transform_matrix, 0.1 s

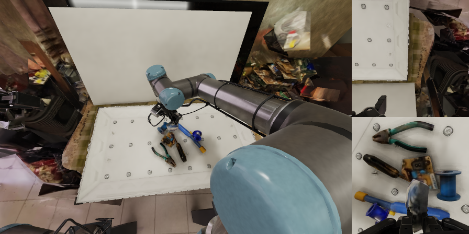R 467 -97 116, -14 -28 -95, 74 60 -28, 16. L 375 368 411, 47 1 -88, 1 100 2, 88. Camera 69 2 751, 55 -14 -82, -15 -99 7
right matrix: -0.655 0.743 -0.137 0.467 0.746 0.605 -0.280 -0.097 -0.125 -0.285 -0.950 0.116; gripper: 0.016
left matrix: -0.881 0.012 0.472 0.375 0.020 1.000 0.012 0.368 -0.472 0.020 -0.881 0.411; gripper: 0.088

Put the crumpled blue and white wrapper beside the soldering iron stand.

right matrix: -0.664 0.736 -0.132 0.468 0.737 0.616 -0.277 -0.096 -0.123 -0.281 -0.952 0.118; gripper: 0.000
